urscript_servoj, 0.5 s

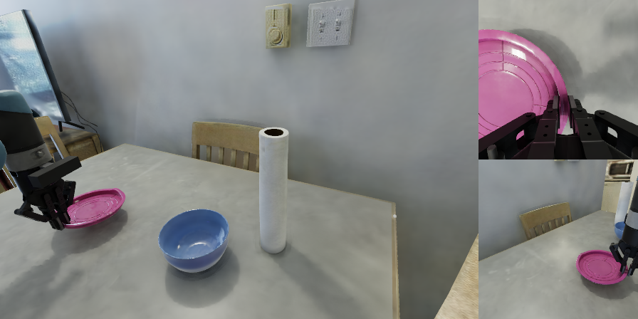R joints -180 -76 126 -140 -90 76, 457 136 71, 1 0 -100, -97 -25 -1, 10. Camera 295 -477 425, 77 47 -43, 49 -87 -6
servoj([-3.1363, -1.3219, 2.1959, -2.4504, -1.5709, 1.3208])
rq_move(226)

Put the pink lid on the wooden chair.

servoj([-2.9751, -0.9571, 1.6873, -2.2985, -1.5671, 1.8454])
rq_move(254)
